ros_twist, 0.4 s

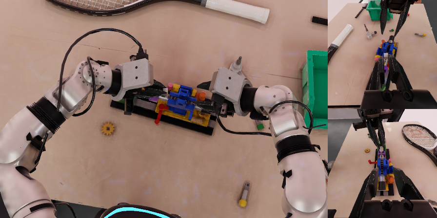R 355 -35 127, 7 85 -52, 100 -8 2, 32. L 348 45 130, 23 -82 -53, -97 -25 -3, 8. Camera 81 -19 936, 27 6 -96, 22 -98 0

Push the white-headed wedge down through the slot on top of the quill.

right_twist: {linear: {x: 0.000, y: 0.000, z: 0.000}, angular: {x: 0.00, y: 0.00, z: 0.00}}
right_gripper: {position: 0.033}
left_twist: {linear: {x: 0.006, y: 0.000, z: -0.008}, angular: {x: -0.03, y: -0.01, z: -0.53}}
left_gripper: {position: 0.000}
